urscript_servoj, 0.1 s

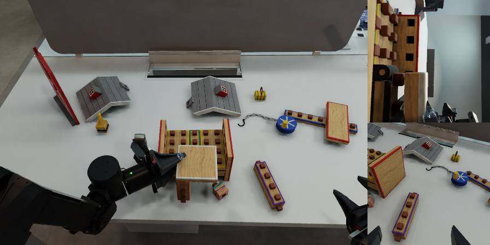R joints -38 39 34 -33 -59 -36, 242 -301 210, 84 43 -33, 46 -89 2, 60. L joints -24 107 34 71 37 -89, 353 33 141, 48 -88 -3, 3 -2 100, 16. Camera -1 -1 701, 64 4 -77, 2 -100 -3
servoj([-0.6695, 0.6821, 0.5925, -0.5738, -1.0332, -0.6208]) # right
rq_move(81) # right
servoj([-0.4161, 1.8661, 0.5922, 1.2382, 0.6511, -1.5567]) # left
rq_move(210) # left

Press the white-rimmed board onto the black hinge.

servoj([-0.7001, 0.6837, 0.6025, -0.6031, -1.0748, -0.6201]) # right
rq_move(80) # right
servoj([-0.4145, 1.9070, 0.5910, 1.3152, 0.6181, -1.5636]) # left
rq_move(255) # left
